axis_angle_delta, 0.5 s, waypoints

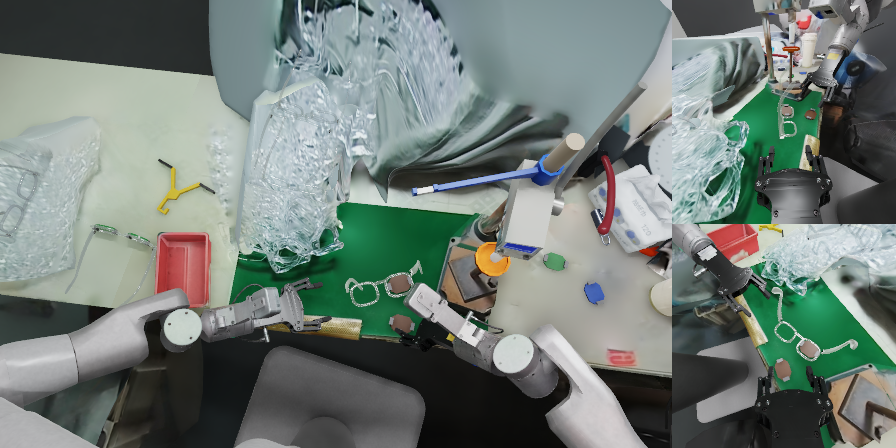R 330 -80 62, 19 59 -79, 95 -30 0, 62. L 306 97 50, 49 -78 -38, -85 -53 0, 58. Camera 195 28 1003, 27 8 -96, 30 -96 0

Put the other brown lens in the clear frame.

right position: -0.8 0.7 -0.3; rotation: -0.06 0.09 -0.99 26.1; gripper: 6.2
left position: 0.0 0.0 0.0; gripper: 6.0
